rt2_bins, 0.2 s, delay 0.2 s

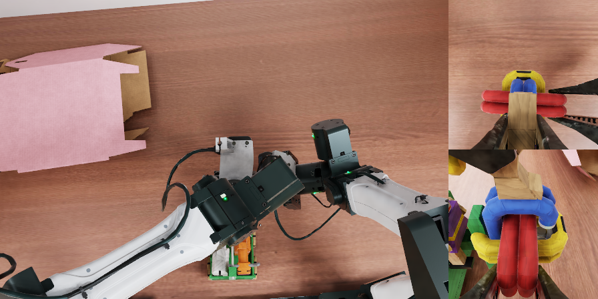R 242 -37 98, 5 91 -42, 100 -7 -3, 24. L 234 4 173, 51 0 -86, -5 -100 -3, 16. Camera 38 20 909, 33 -1 -94, -7 -100 -1

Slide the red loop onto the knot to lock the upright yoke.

0 129 127 128 127 128 126 200 128 128 128 128 128 128 220
